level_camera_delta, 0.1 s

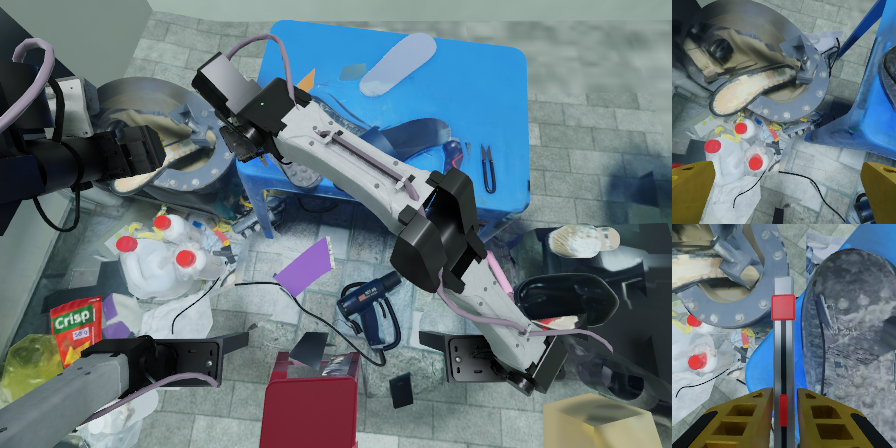R -162 532 324, -33 85 40, 85 8 53, 14. L -337 430 239, -13 81 57, 98 0 21, 93. Camera 609, 0 96 28, 100 -1 0

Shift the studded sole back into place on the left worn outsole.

R495499496501500500486 L500500500500500500501
